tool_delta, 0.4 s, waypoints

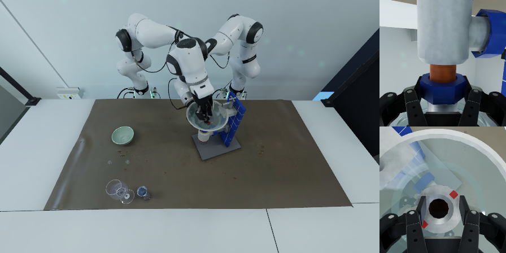R 100 569 468, 32 93 -17, -43 -2 -90, 50. L 98 650 471, 45 17 -88, 89 1 46, 60. Camera 878, 2 81 59, 100 -2 0

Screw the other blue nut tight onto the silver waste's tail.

R483495523502497501501 L508502502464496495460
